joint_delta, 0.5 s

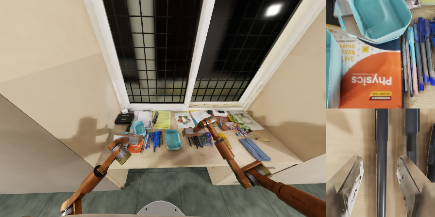R joints 138 -84 -98 -86 14 98 19, 640 -233 44, 34 5 -94, 12 -99 0, 24. L joints 61 105 -56 -113 29 99 -39, 554 211 147, 67 0 -74, -4 -100 -3, 84. Base. Camera 161 -3 737, 78 1 -63, 2 -100 1

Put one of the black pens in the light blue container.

R486497493522497463500499
